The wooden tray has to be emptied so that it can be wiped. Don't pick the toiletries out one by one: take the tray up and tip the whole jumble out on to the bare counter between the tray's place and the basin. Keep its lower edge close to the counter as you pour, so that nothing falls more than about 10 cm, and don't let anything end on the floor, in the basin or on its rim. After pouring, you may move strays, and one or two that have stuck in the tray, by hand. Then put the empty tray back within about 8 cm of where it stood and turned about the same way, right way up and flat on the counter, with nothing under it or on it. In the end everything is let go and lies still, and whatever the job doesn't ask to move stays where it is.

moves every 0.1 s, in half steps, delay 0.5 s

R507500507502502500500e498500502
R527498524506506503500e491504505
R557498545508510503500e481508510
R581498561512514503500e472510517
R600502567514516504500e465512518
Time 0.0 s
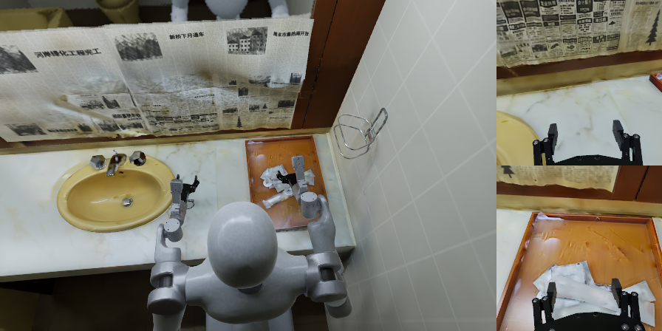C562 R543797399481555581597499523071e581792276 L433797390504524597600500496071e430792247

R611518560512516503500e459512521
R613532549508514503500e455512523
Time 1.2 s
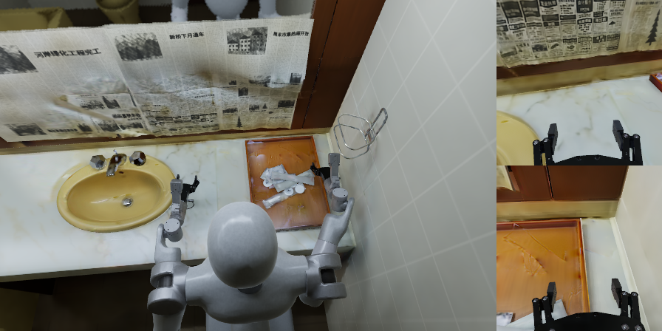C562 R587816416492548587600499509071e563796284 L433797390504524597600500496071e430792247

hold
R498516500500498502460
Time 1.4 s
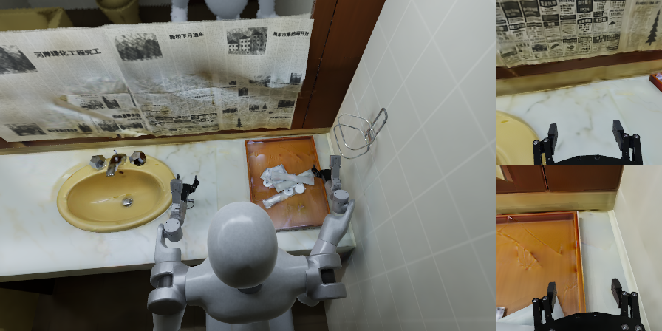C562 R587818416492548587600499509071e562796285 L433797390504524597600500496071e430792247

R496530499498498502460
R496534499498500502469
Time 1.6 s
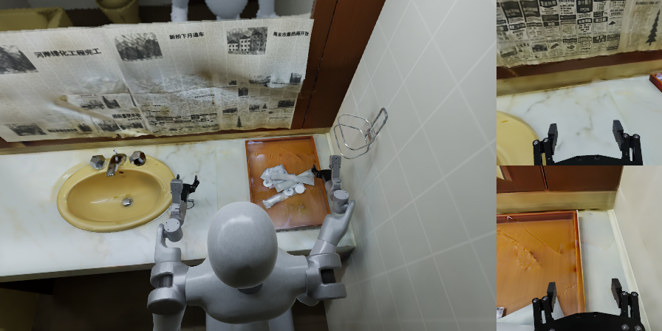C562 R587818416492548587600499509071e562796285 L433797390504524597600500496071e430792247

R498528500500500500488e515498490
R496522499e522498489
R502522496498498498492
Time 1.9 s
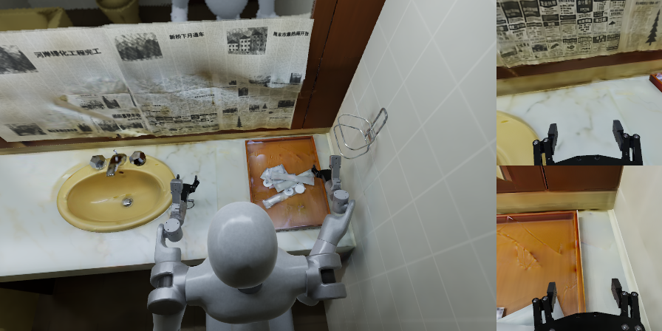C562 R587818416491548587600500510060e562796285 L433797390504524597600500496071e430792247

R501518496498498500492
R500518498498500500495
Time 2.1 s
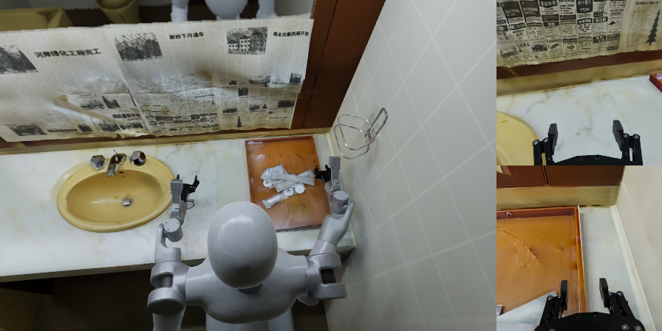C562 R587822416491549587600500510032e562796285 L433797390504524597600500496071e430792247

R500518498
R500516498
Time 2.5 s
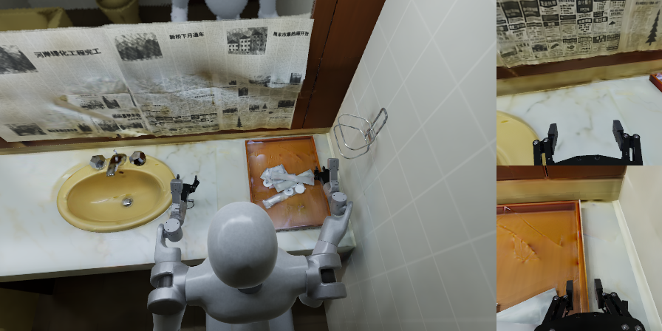C562 R587825416491548587599501510023e564796283 L433797390504524597600500496071e430792247

R502504496498500498488
R502504498498500498492
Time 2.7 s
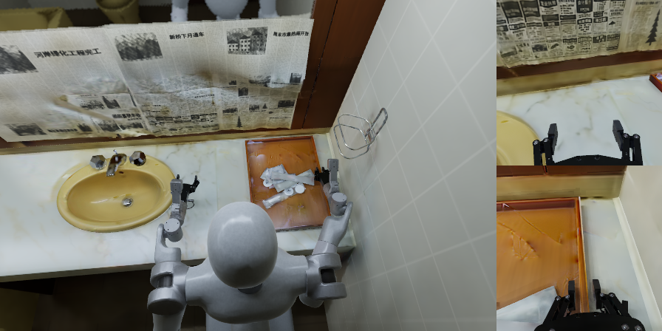C562 R587827416491549587599500510022e564796283 L433797390504524597600500496071e430792247

R502504498498500498492
R502504498498500500492
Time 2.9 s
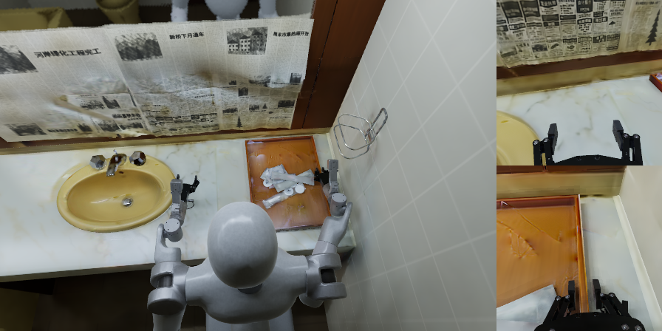C562 R586827417490548587599501510012e565796283 L433797390504524597600500496071e430792247

R502504498
R502504498
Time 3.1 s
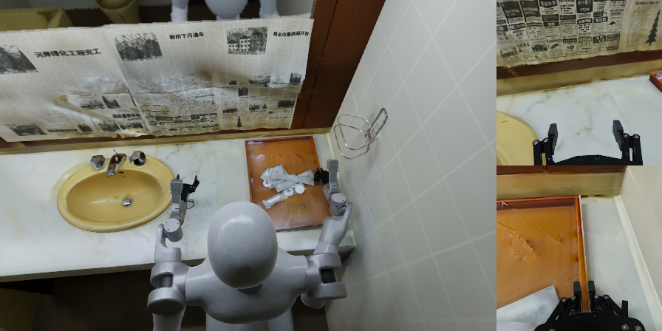C562 R586828417490548587599501510009e566796283 L433797390504524597600500496071e430792247

hold
hold
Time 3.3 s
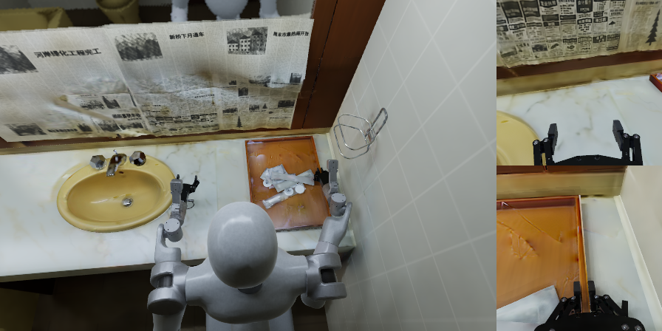C562 R586827417491548587599501511009e566796283 L433797390504524597600500496071e430792247

hold
R490480487501498492492 L491498495498504500500
R479458475502496484492 L481498488498510502500
R464436479506492481491 L464494479498514504500
R459428487508492481491 L457494476496518503500
R457428492506490481491 L449492473493520505500
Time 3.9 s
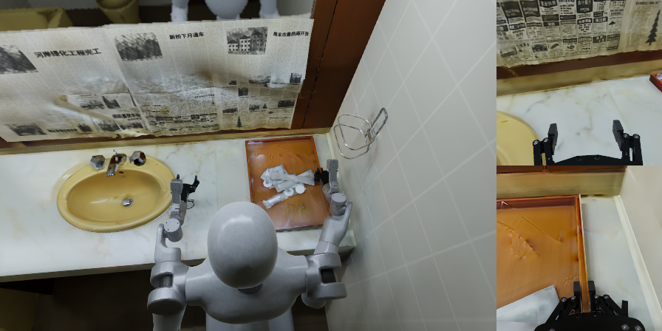C562 R587828416490549587599500511009e566796282 L433797390504524597600500496071e430791246

R454428496506490481491e526494485 L445496471493522505500
R452426500508490481491e529494492 L443496471493522505500
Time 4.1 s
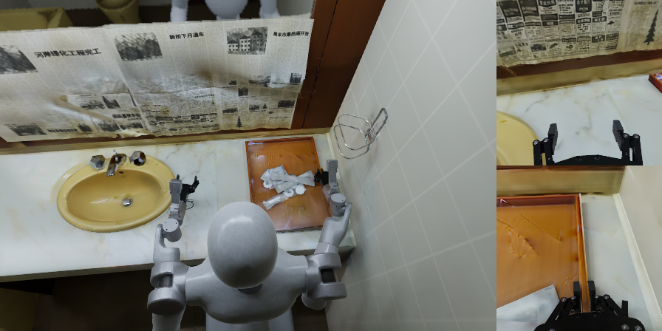C562 R586825413493550586599495511010e566796280 L431797389508524597600499492071e427790246

R451428502508488481491 L443496471493520505500
R449430504508488483491 L447494473496520503500
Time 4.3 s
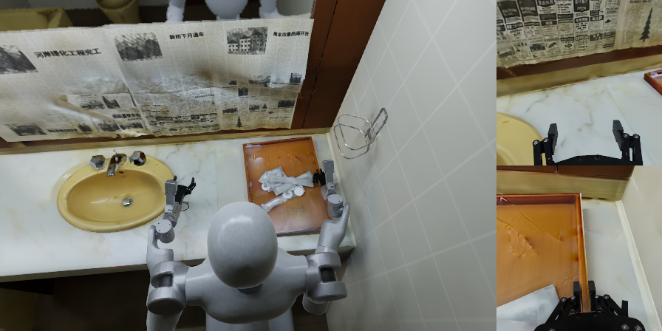C562 R582820412494550587598488513010e566796277 L428796386514525596599500485071e422788244

R447430503508488483491 L449494473496518503500
R445430505510488483491 L451496476496518503500
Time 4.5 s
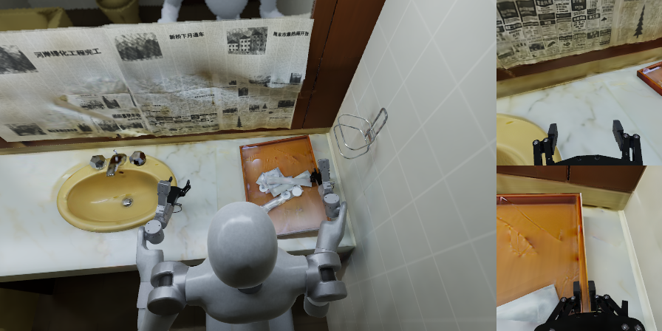C562 R578814411495550587597481516010e568795275 L423795383522528593597500477071e416785243

R443430507510488483491 L455496476496518503500
R443430505510488485491 L454496478494516503500
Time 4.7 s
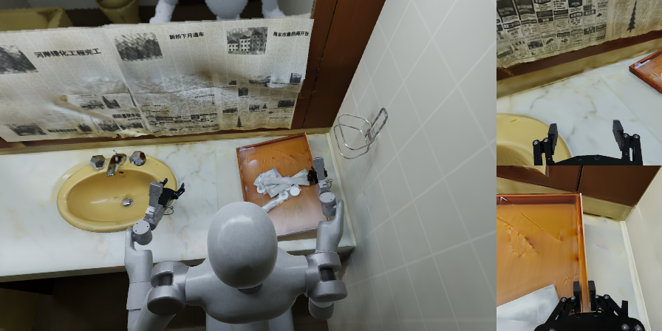C562 R574809410496549587595475519010e571795275 L418795380529530591595501469071e410782242

R443428505510486485491 L458496479496516503500
R441430505510486483491 L460494479496514503500
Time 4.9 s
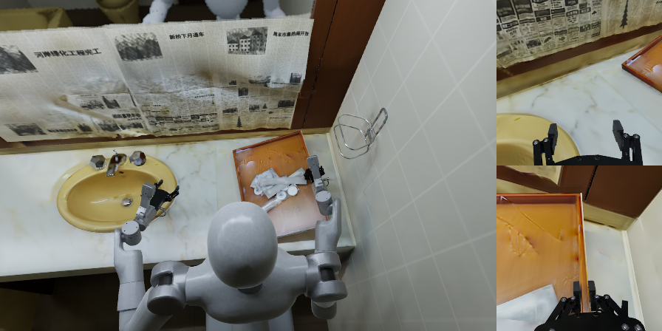C562 R570804410496548587592469522010e572795275 L414794377535532588593501462071e405778242

R439430504512486483491 L462496481496514503500
R437434502512484485491 L466496484496514503500
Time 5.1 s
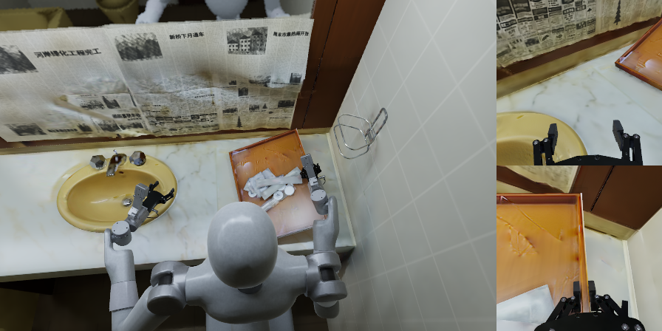C562 R566800410496547588590464524010e573794276 L411793375540533586590501457071e402776242

R437434502512484485491 L468494484498512502500
R437436502512486483491e505496539 L470492486498512502500
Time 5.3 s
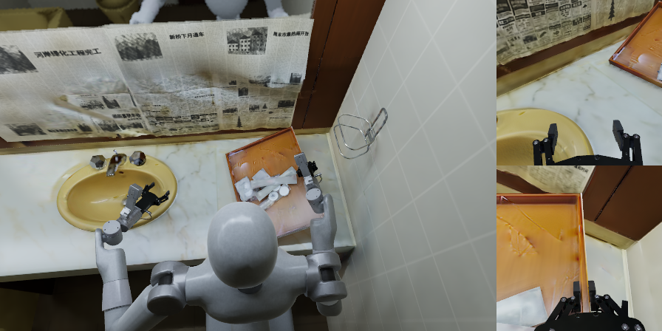C562 R560794410495546589586457527010e576794278 L406793373546535581587501450071e398772243

R437436504512484483491e501496540 L471494486498510502500
R433438504512484485491 L475494489498510502500
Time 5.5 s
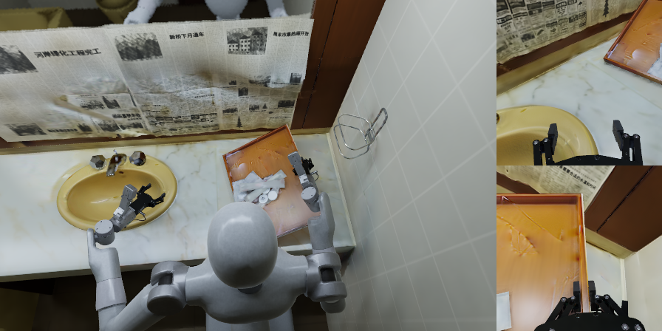C562 R555789410495544589582451529010e578793281 L402793370550537578584501446071e395770244

R433438502512484485491 L477496489498510502500e473464509
R433438502514484486491 L479496491498508502500e471458508
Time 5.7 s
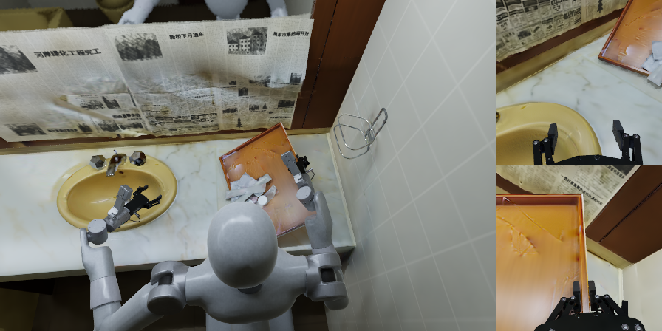C562 R549784410493543590578446531010e580792284 L399792368554538575581501442071e392767245

R435438504514486486491 L479502487496508503500
R435438504514486484491e490492549 L481502488496508501500
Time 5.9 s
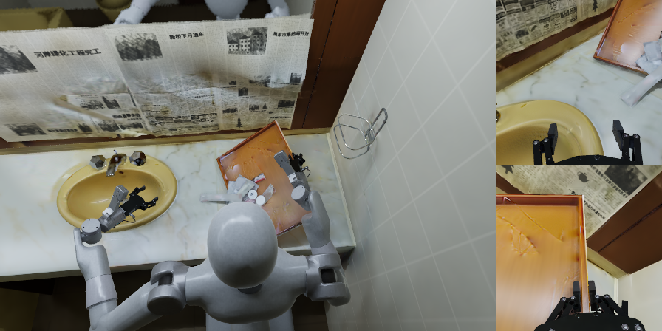C562 R544780410492541591573440533010e580792287 L397792367556539573579501438071e390765247

R433438504514484484491e484492548 L483498490498508500500
R429442501514484486491 L485498492500506500500e479462507
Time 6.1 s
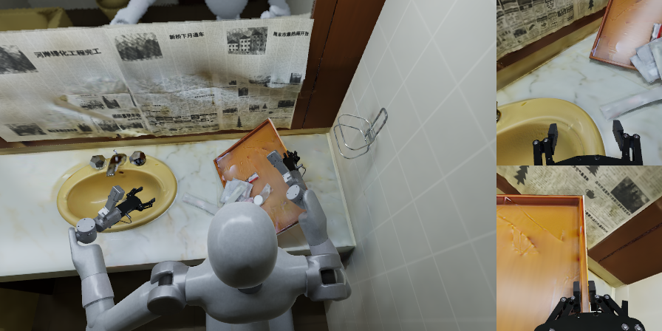C562 R538776410490539592568436535010e581791292 L394791366559539571577501436071e388762248

R431444501514486486491 L487498494500506502500e477456505
R433446502516486486491e476490543 L493506493496504503500
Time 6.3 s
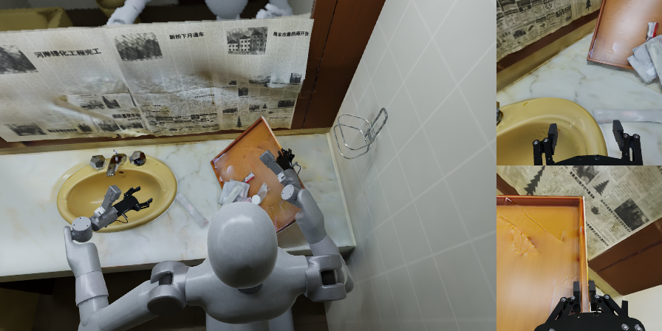C562 R532772410488537592563431536010e582790296 L392791365560541568575501433071e385759248

R433446502516486484491e467496536 L498504498
R428450495516486486491
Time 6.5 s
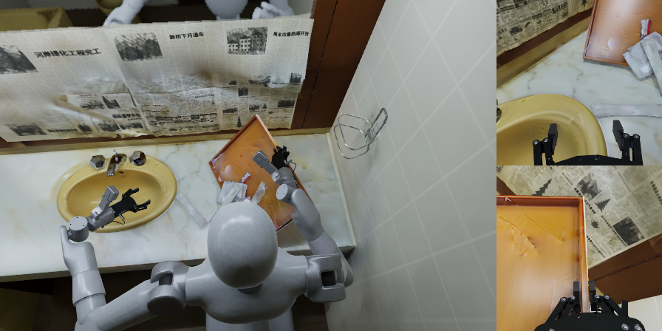C562 R527767411486534593557426535010e581789301 L391791363563542566573500431071e384757249

R425452490516486486491 Le490474499
R427454489516488484491 Le488470498
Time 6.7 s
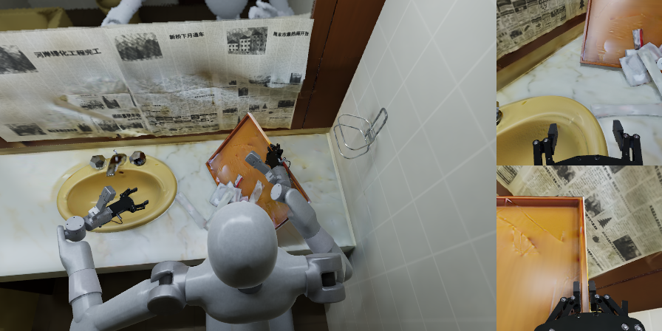C562 R520763411484532593551422535010e580787305 L389790363564541565571501430071e382754250

R429456489516488484491e453500524 L499506496
R427456487516488484491e442508513
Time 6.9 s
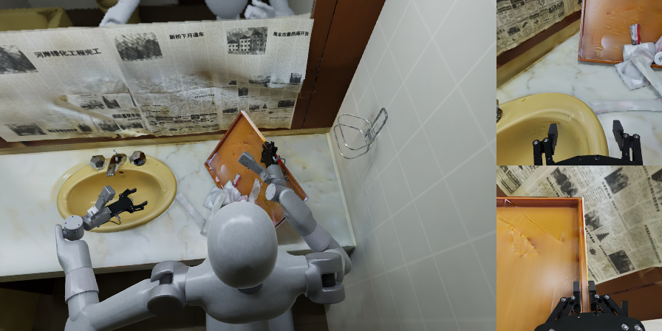C562 R515759411483528594545417533010e578787309 L389790363564542564571500430071e381752250

R425462485514488488491
R424466482516488486491 Le490472501
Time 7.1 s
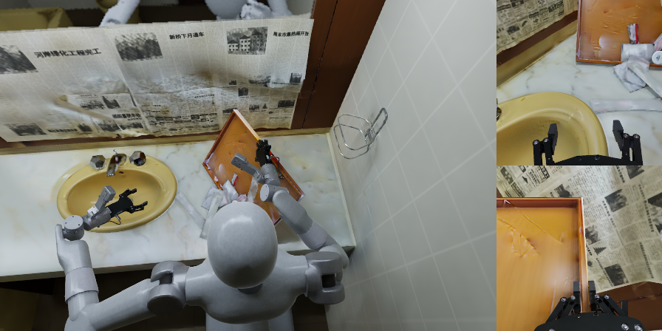C562 R508756410480525595539413531010e576785313 L389790363564541565571500430071e381751250

R426466481518490484491e456500513 Le490470501
R424470478518490482491e453502506 L500506498
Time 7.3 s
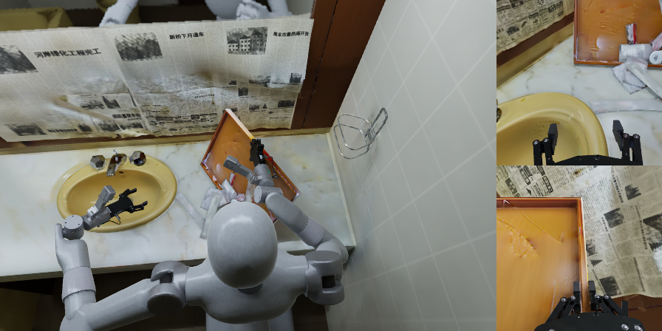C562 R502752410479521596531409527010e573785315 L389791363564543564571500429071e380749250

R425474474518490484491
R425478474518490484491
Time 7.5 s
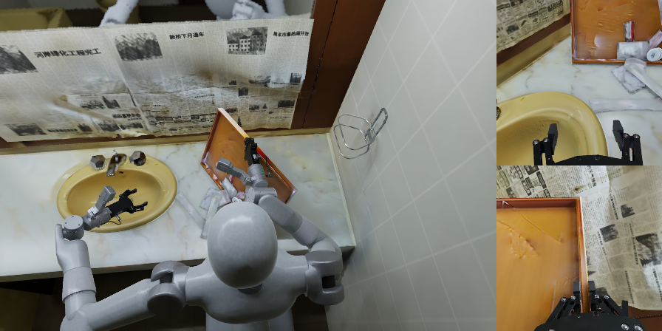C562 R495749408477518596526406524010e568785317 L389791363564542564571500429071e380749250

R425480474518492482492
R425482472520492482492 Le492476501
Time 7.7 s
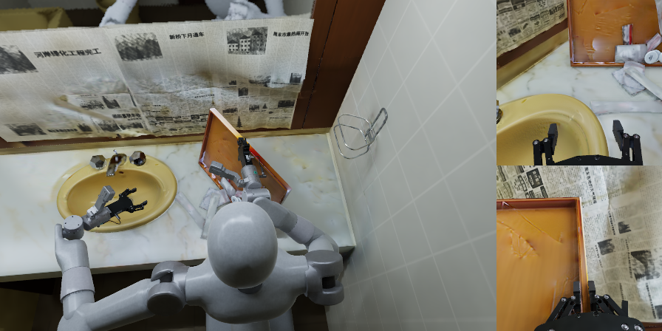C562 R489747407476513596519404518010e565785318 L389790363564543564571500429071e379747250

R425484470522490483492 Le492474501
R433484471520490482492 L500504498
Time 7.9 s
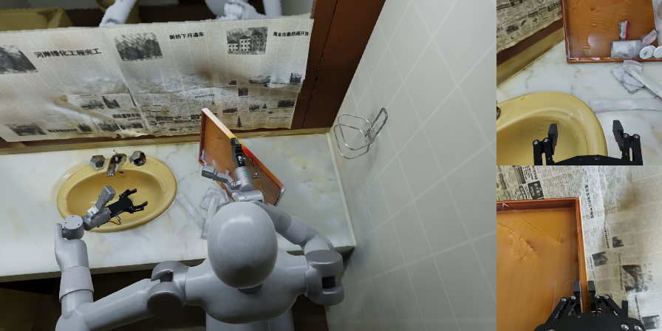C562 R484746406475510596515402514010e562785319 L389791363564543564571500429071e379746250

R443486473518492484492
R454484478516494488492
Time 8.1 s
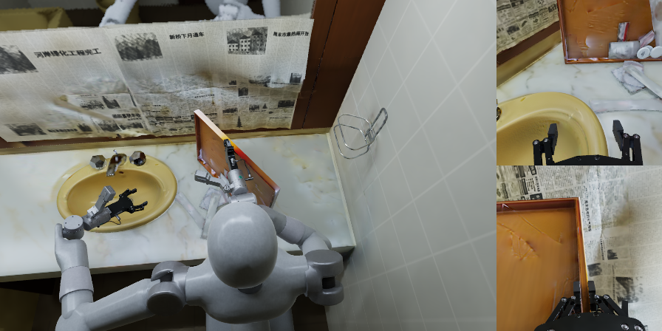C562 R475745403473505596506400507009e558784321 L389791363564542564571500429071e379745251

R470484484511494495492
R475482487509496495492
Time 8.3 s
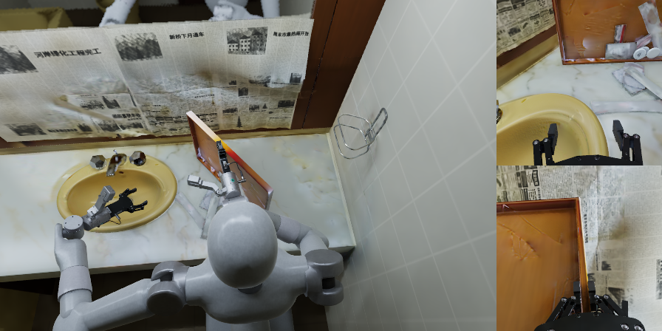C562 R468744400471500596500400500009e556783322 L389791363564543564571500429071e378744251

R476482485511496495492 Le494482501
R474482485511494495492 Le494480501
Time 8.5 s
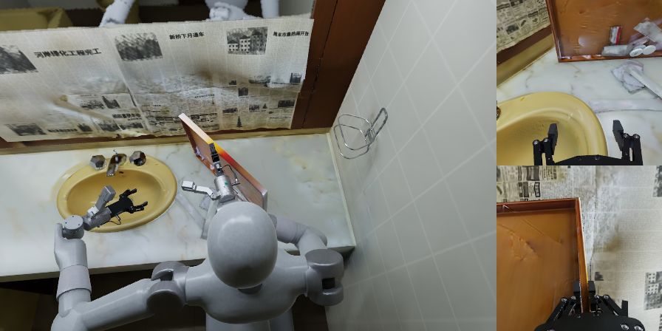C562 R463745398469497595494400495009e554783323 L389791363564543564571500429071e378743251

R477482487511494495492
R481480488510496497492
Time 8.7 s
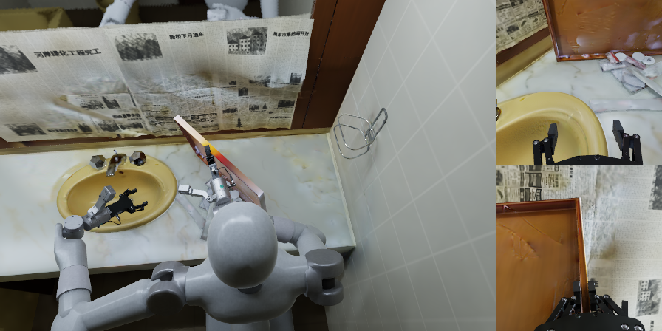C562 R460745397467495594491401492009e553783323 L389791363564542564571500429071e378743251

R481480488510496497492
R481480488508496497492
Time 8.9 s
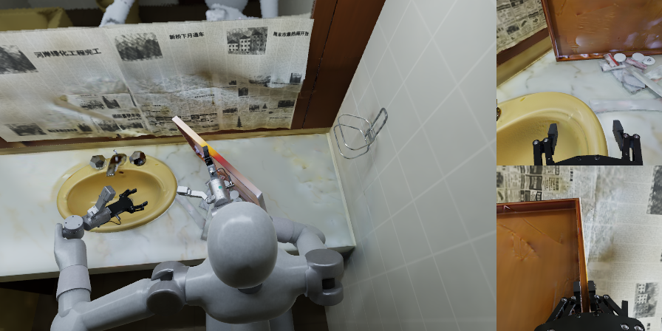C562 R459745396467494594488401490009e553782323 L389790363564542565571500430071e377742251

R481480488508496497492
R487480490506498499492
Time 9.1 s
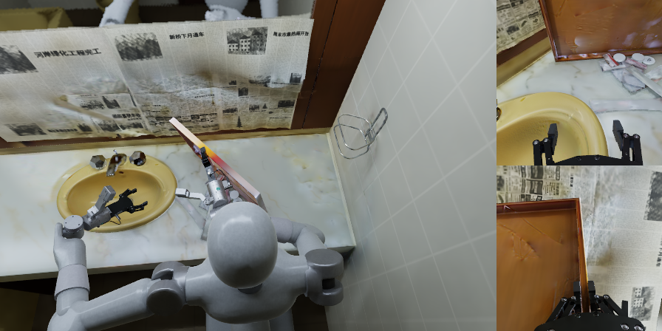C562 R457746395465493594487402487009e552782324 L389791363564542564571500429071e377741251

R491480493 Le498488502
R493480495 Le498490502
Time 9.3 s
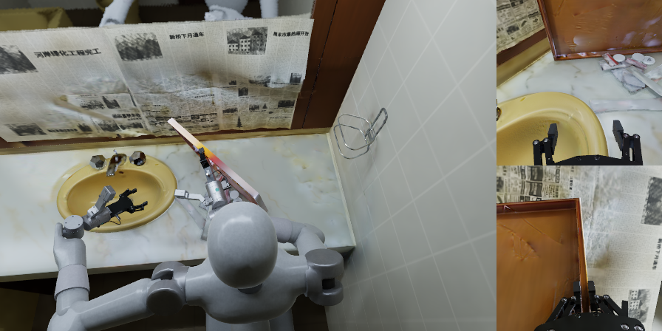C562 R456746395465491593485402485009e552782324 L389791363564542564571500429071e377741251

R495480493
R495480493
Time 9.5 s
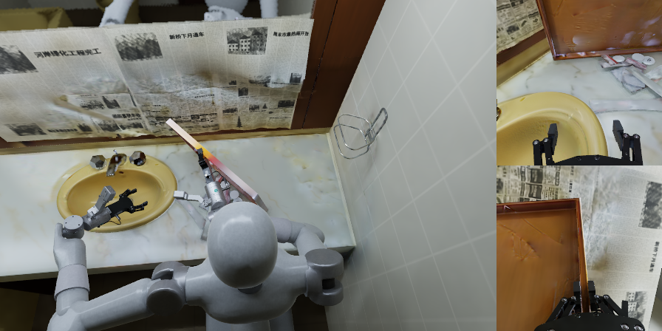C562 R454746394464490593484403484009e552782324 L389791363564542564571500429071e377741251

R495480493
R497486496
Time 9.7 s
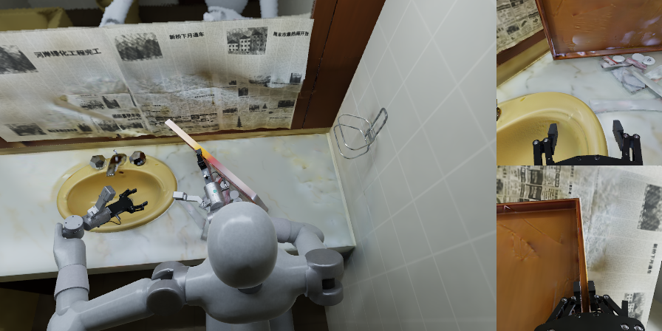C562 R454746394464490593483403483009e551782324 L389790363564542565571500430071e377740251

R498490498
R498494498
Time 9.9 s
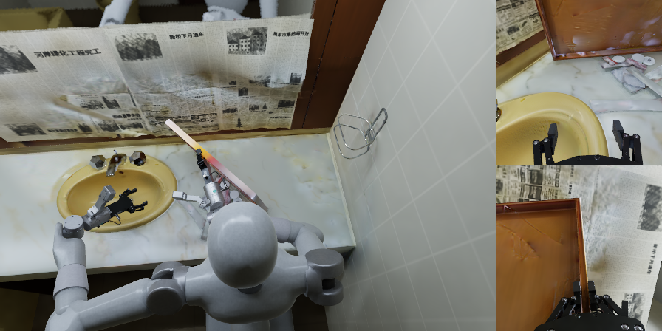C562 R454746394464490593483403483009e551782324 L389791363564542564571500429071e377740252

hold
hold
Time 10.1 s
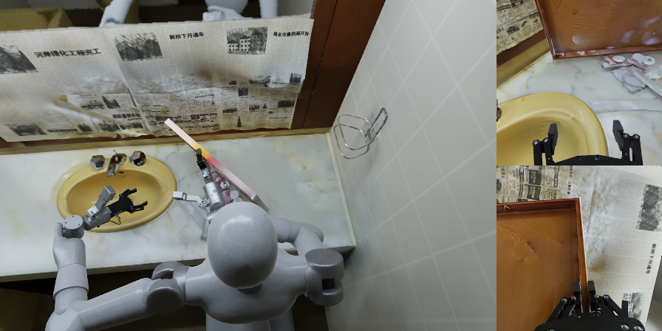C562 R454744393464490593483403483009e551782324 L389791363564542564571500429071e377740252

hold
hold
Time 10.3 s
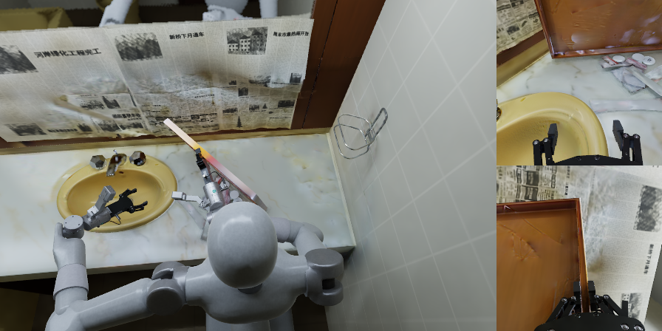C562 R453744393464489593484403482009e551781324 L389791363564542564571500429071e377740252

R529494512495500507492
R556488523488502513492
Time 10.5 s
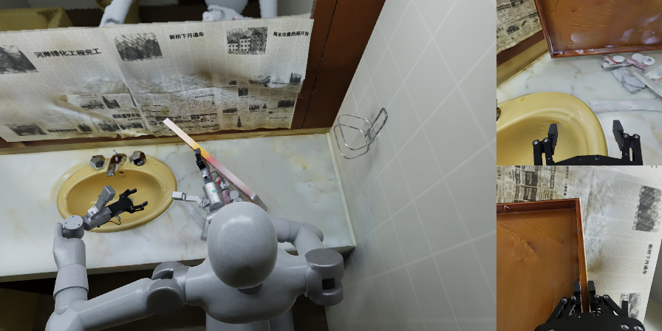C562 R453743393464489592484403482009e551781324 L389791363564542564571500429071e377740252

R550494522491504509492
R550502520491504507492
R560504522487504508492
R575498528487506510492
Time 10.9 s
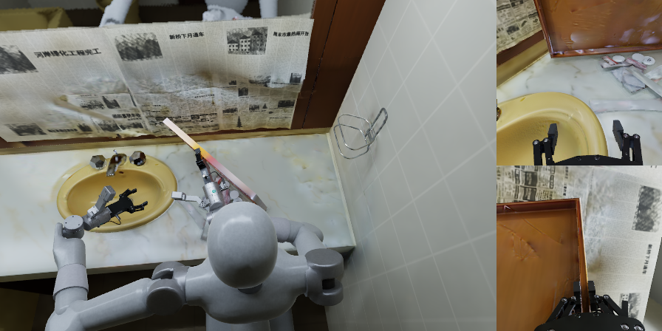C562 R454742393463489592486402483009e552782324 L389791363564542564571500429071e377740252

R550502518489504507492
R552506517489506507492
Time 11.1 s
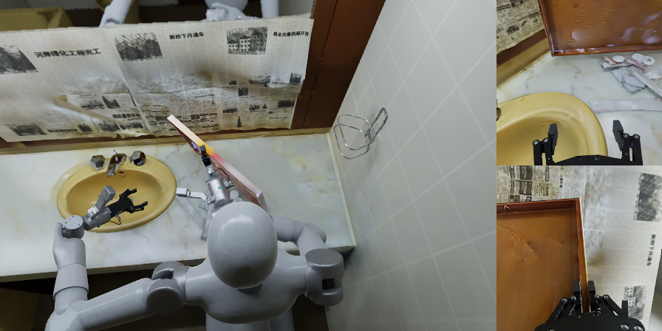C562 R460741396465490593490402486009e555782324 L389791363564542564571500429071e377739252

R562508518487506510492
R576506524486508512492
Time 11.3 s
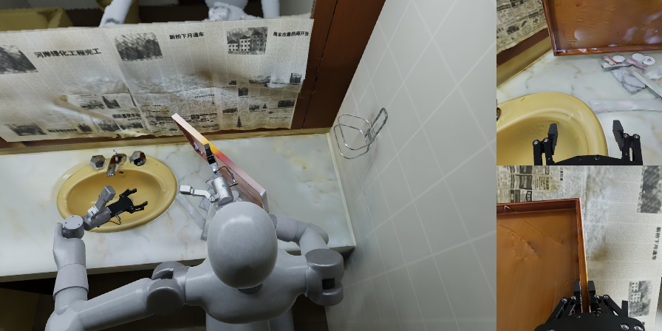C562 R465740398466493594493401490009e558782324 L389791363564542564571500429071e377739252

R552508517491506507492
R553508513491506507492e515514478
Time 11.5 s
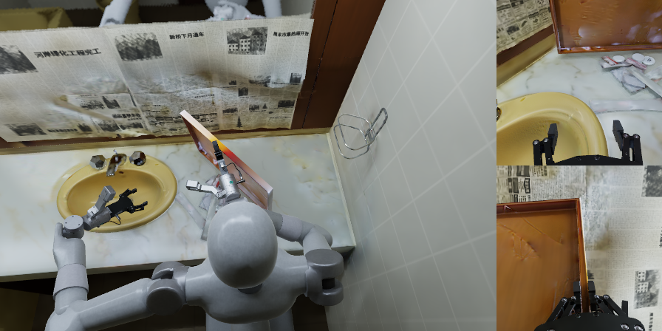C562 R471740400468495595496400494009e561782323 L389791363564542564571500429071e377739252

R563512514487508510492e518516472
R576514518486510512492
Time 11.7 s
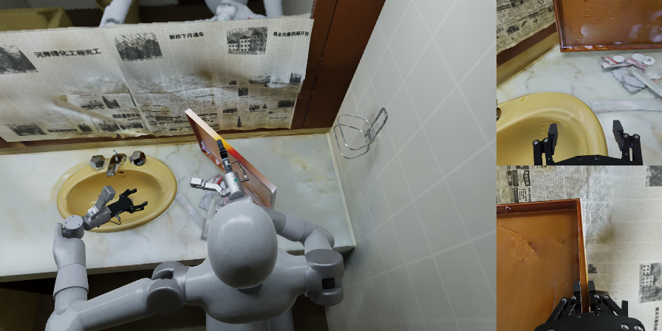C562 R477740401469498595500400498009e563782323 L389791363564542564571500429071e377739252

R551512512491506507492
R553512511491506507492
